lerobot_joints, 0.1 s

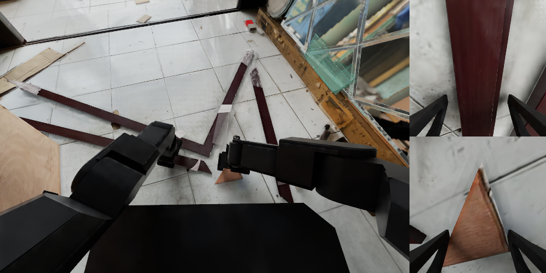R joints -37 10 87 -56 -97 -53 33, 472 -90 34, -2 -3 -100, -17 -98 3, 74. L joints 34 -2 -28 29 106 60 -3, 532 164 16, 0 0 -100, 97 -26 0, 77. Torso joints 328. Base. Camera 215 23 752, 50 0 -87, -1 -100 -1
{"right_j1.pos": -37.0, "right_j2.pos": 10.1, "right_j3.pos": 87.3, "right_j4.pos": -55.7, "right_j5.pos": -96.8, "right_j6.pos": -53.0, "right_j7.pos": 32.9, "right_grip.pos": 74, "left_j1.pos": 33.7, "left_j2.pos": -2.0, "left_j3.pos": -28.5, "left_j4.pos": 28.5, "left_j5.pos": 106.4, "left_j6.pos": 59.9, "left_j7.pos": -3.1, "left_grip.pos": 77, "t1.pos": 328.5, "forward.pos": 0.0, "left.pos": 0.0, "turn_left.pos": 0.0}

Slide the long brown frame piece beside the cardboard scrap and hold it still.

{"right_j1.pos": -38.9, "right_j2.pos": 15.0, "right_j3.pos": 87.4, "right_j4.pos": -64.3, "right_j5.pos": -96.8, "right_j6.pos": -54.9, "right_j7.pos": 34.6, "right_grip.pos": 46, "left_j1.pos": 33.8, "left_j2.pos": -2.0, "left_j3.pos": -28.8, "left_j4.pos": 28.2, "left_j5.pos": 106.3, "left_j6.pos": 59.7, "left_j7.pos": -3.5, "left_grip.pos": 35, "t1.pos": 328.5, "forward.pos": 0.0, "left.pos": 0.0, "turn_left.pos": 0.0}
